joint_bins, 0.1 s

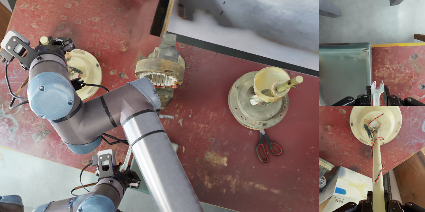R joints 121 -65 80 -150 -87 1, 622 247 332, 58 41 -71, -54 84 4, 21. L joints 20 -102 139 -136 -75 -57, 314 30 116, 30 -6 -95, 20 98 1, 24. Camera 374 -78 1058, 16 2 -99, 11 -99 0

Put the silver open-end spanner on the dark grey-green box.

128 128 128 129 128 128 178 127 132 130 122 129 126 0
